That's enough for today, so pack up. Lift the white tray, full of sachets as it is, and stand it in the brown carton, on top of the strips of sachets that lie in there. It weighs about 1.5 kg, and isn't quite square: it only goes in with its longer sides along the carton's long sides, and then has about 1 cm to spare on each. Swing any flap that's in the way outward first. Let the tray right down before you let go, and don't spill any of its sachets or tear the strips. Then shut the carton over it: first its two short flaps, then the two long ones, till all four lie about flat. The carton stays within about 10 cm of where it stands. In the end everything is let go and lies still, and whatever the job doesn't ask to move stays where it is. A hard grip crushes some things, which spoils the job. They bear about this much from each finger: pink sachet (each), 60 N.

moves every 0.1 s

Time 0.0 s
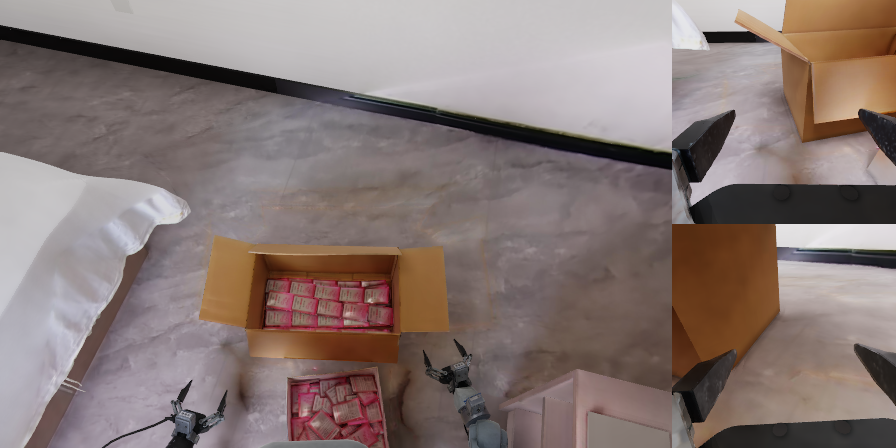C561 R572854343470525592595496532102e573776205 L412821308525523594597501474102e419754166

R495487495504502499480 L505502498497502502500
R490475490509503498480 L511504497495504504495
R480458481509503498465 L517504495492508507488e477485497
R477447476508503497475 L521506494490511508489e471482498
R471436481507501496464e496474453 L524505493489513509486
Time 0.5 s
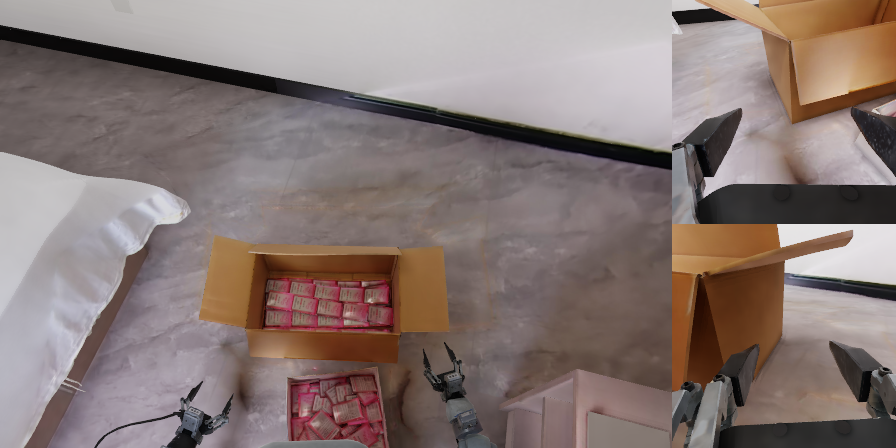C561 R565837336476515596596489525061e568772192 L418825305533539586593505462090e411749165

R467436488505501495476e502473459 L524505494489514509490
R459436502502498495465 L522503495490515509487
R454439512500497496476 L521504495490515509491
R456449531500497496464 L522505494490516509487
R456462544499496495475e515514526 L523504494490517508491
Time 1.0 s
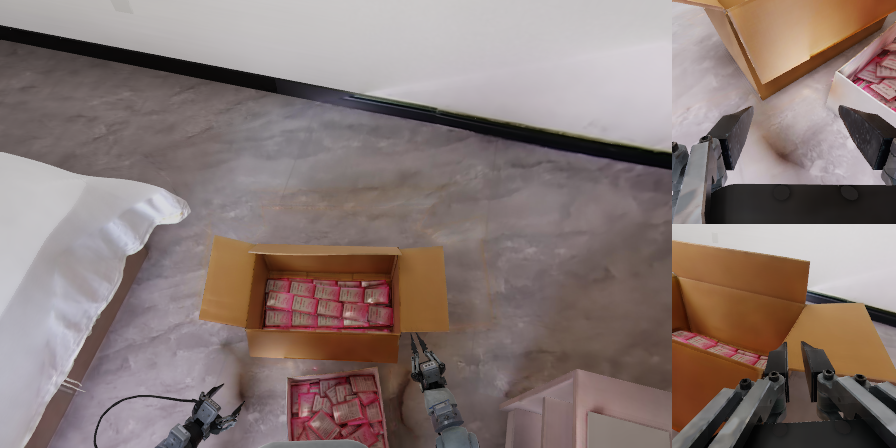C561 R547812341476518595594480528007e568767185 L428830301545562565578508438072e397745170

R460476557498494494487e523523547 L523504495491516509486
R461485563498492492500 L524505494492516510490
R463491565497492490500 L528506493493516511483
R465494565496492488500 L529507493494515512488
R466493565497491485500 L530506491496514513483
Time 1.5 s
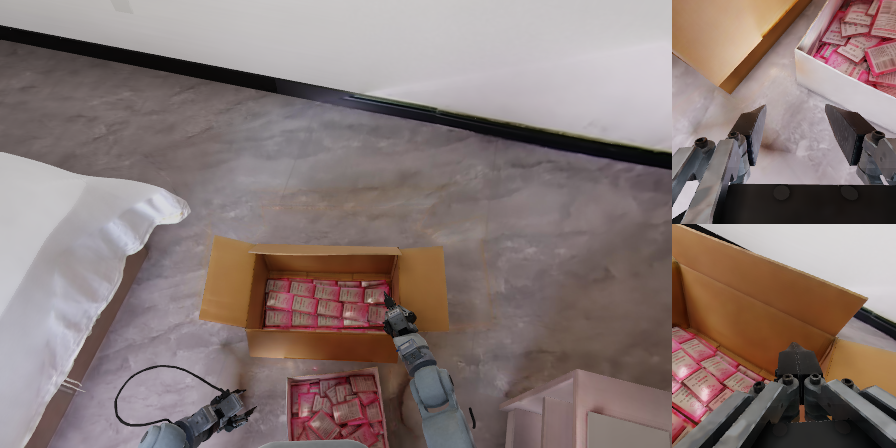C561 R528808370468530590584466541000e574778214 L439835297544580542557512419050e383744183

R467493565497491482500e513510584 L529506491497515513489
R477495561496490478500e518500584 L526505492497516512489
R486494558496489475500 L521504494498518511494
R497487554496489473500 L518503495498519510500
R500478550495488471500 L515504495498519509500
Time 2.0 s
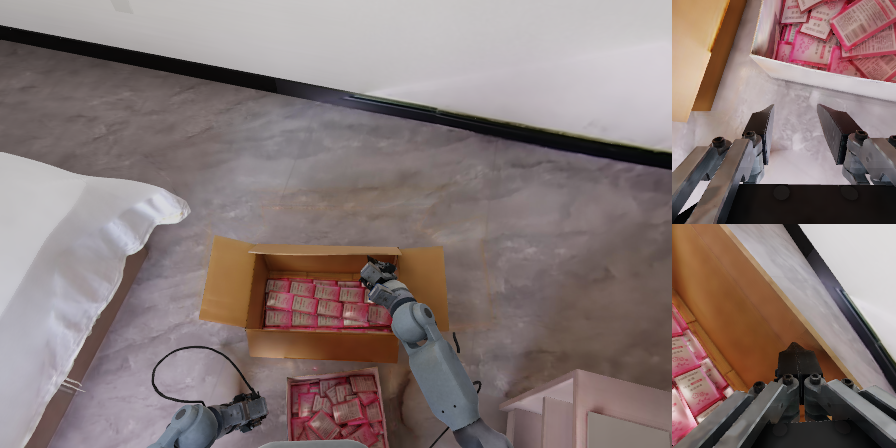C561 R519807397469551581554440559000e580775255 L448839293535590525528515405038e374747200

R503477551495487470500 L513503497499519508500e494508531
R504480554495487469500e502460580 L511503497500519508500e498509528
R506490546493487468500e493459572 L510503498500519507500
R503495537492486469500 L508503497500519507500
R501498510491485470500 L506503498500519507500
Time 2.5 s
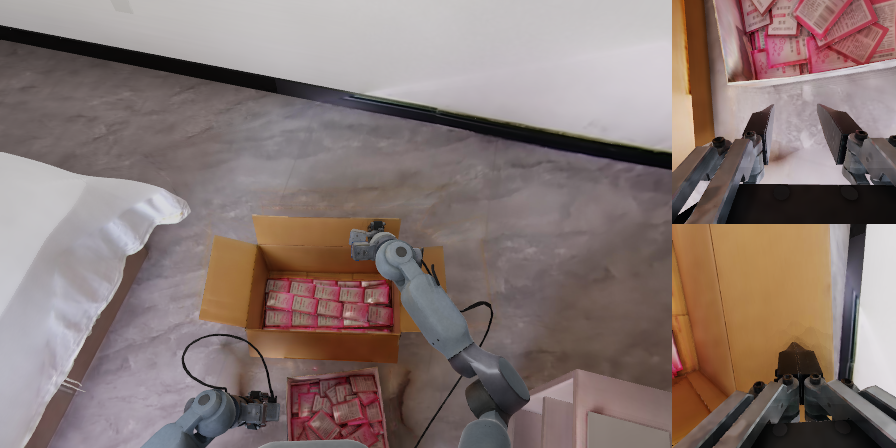C561 R520802416485572567500432573000e581756289 L452840290529595513492516402038e372750215

R501500486490485471500 L507503497500520507500
R497503459489483473500 L506503498501520507500e506511520
R495503444488482474500e510485506 L506503498502520507500e507511518
R492504434487481476500e511488503 L508503498501519506500
R489504431487481479500 L507502498501519506500
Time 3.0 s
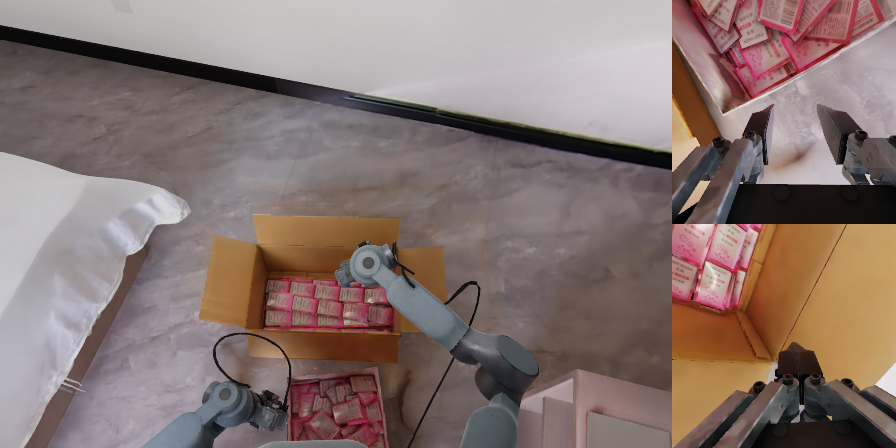C561 R520805391506587548450461577000e584744297 L454842289519598505456514411038e373754226

R492504432487480481514 L506502499502519506500
R492504432487480483509 L506503498503519507500
R493504431487481485513e515440524 L506503498503520507500e502500525
R497503432488481485506e508430528 L507502496502520506500e501498526
R501505435490481486512 L504502498503520506500
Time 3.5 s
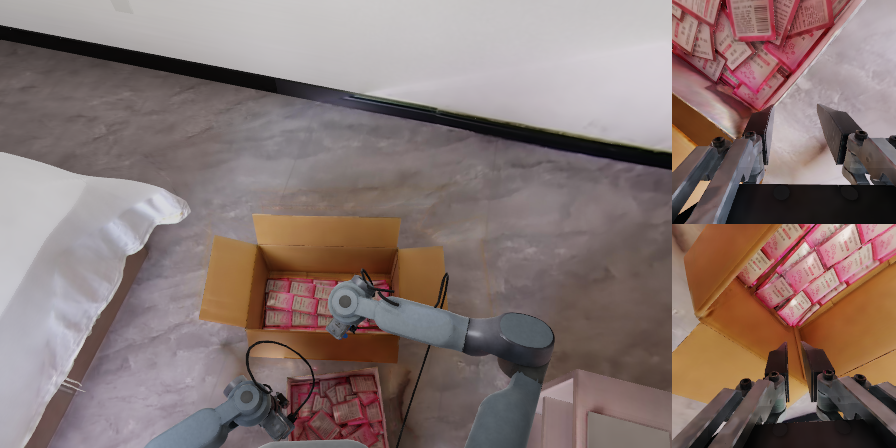C561 R519808356518593531420495560015e589725305 L456843288509599505427510432038e375755236

R500508434490482489509 L504503498504519506500
R500517431490482492513e497477508 L506502497504519506500
R502521434491482493509e498487505 L507502496504520506500e503499519
R508531436492482496513 L507501497504520505500e502497520
R509537439492481498509 L506501498505520505500
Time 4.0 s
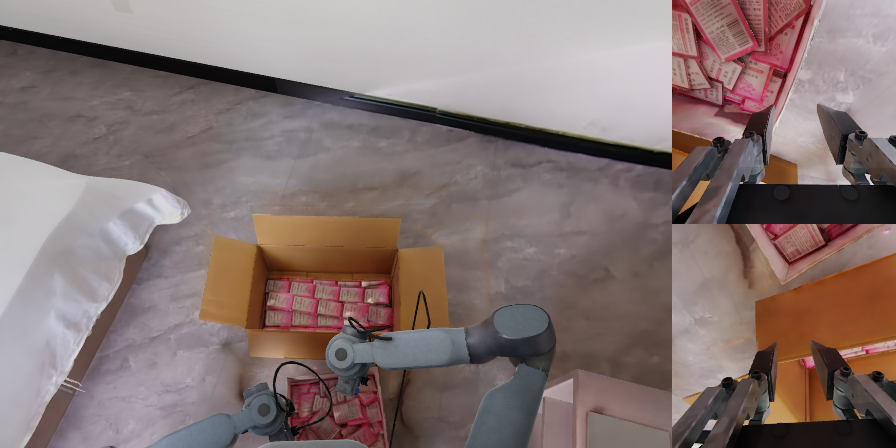C561 R521819324521595524406513532033e590717307 L457845288500599511408505462038e376756244

R514545440492482500505e511504492 L505501498505519505500
R515548443493482503500e512503491 L507501496504518504500
R519546450495482504500 L505501497503514503500
R518544452495482505500 L504500497503511502500e500497511
R512531463495482507500 L504500498502507502500e500496511
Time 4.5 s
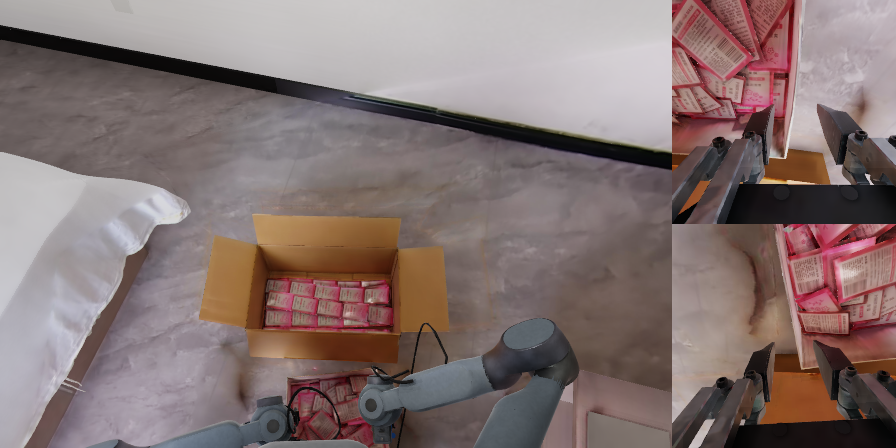C561 R527841301506598520400506498036e598720301 L459845287497598517401500486038e377756247

R509520474496483508500 L502500499501505501500
R506508489498491505500
R505502496
hold
hold
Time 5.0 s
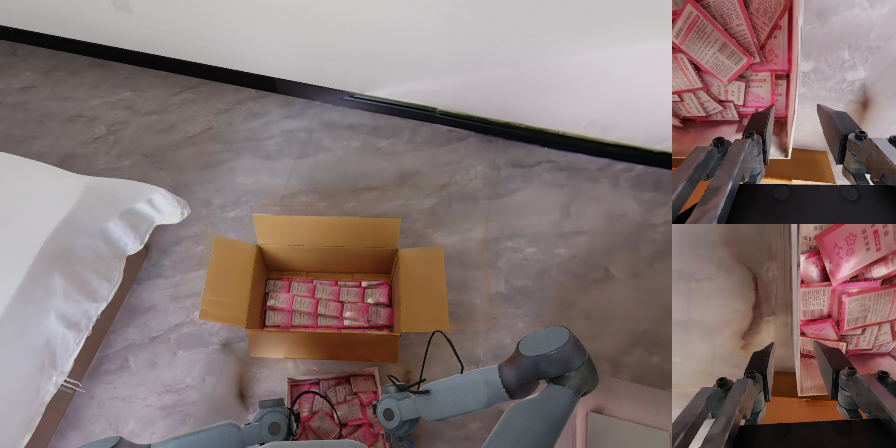C561 R530845296499598517401501487036e603719296 L459845287497598518401499489038e377755249

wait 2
R499508499 L500509499
R499518497 L500518497
R500528495 L498528494500499501495
R502533494 L499533492499499501495
R502531494500500499490 L499531492499499500490
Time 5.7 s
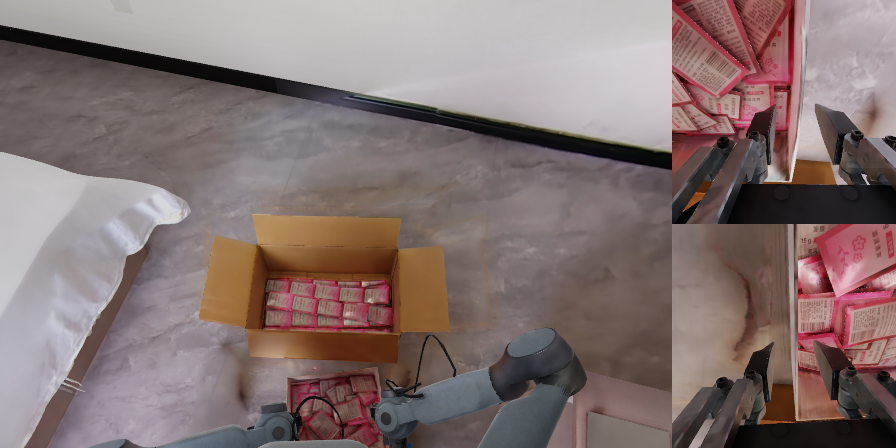C561 R529855295498598517401500487035e600724297 L459856286498598519401500489033e378757247

R503527495500500499490 L499527494499499500492
R502520496500500500489e497514495 L499520494499500501491
R503515497500500500494e500511495 L500515496500500501495
R501508498500500500475 L500508497500500500475
R501504499500500499477 L500504497499499500477
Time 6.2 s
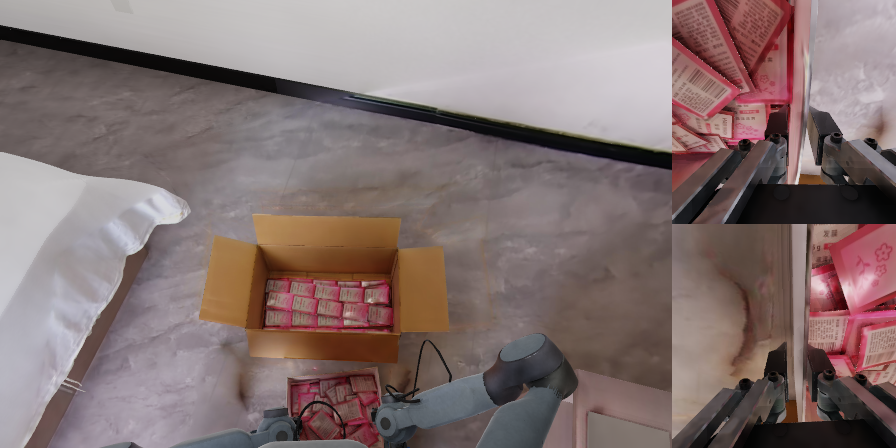C561 R529862294498598517401500487008e598730296 L459863285497598519401499489010e380759247

R500502500500500500487 L501502498499499500486
R502502500 L500503499
R502491498500501500500 L499492500500501500500
R502480496500502499500 L499480501500502500500
R499466495500504499499 L497466505500504500497
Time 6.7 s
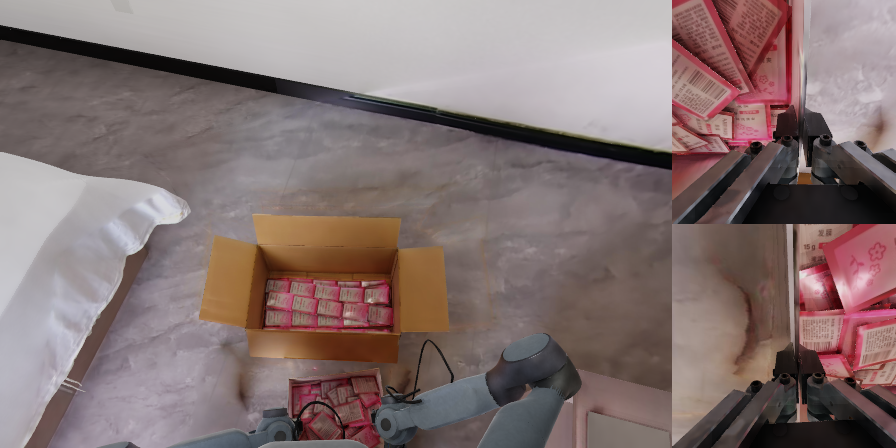C561 R529858292499599517401501488003e600728296 L460858283499598517400500492005e378757247

R496458499501505500499 L494457511501504501497
R492450505501505500499e514483494 L491449519501504501497
R489445508501505500499e512483495 L488445523501505500497
R486443512501505501498 L486442527502505500497
R487442513501505501498 L486441527503504501497
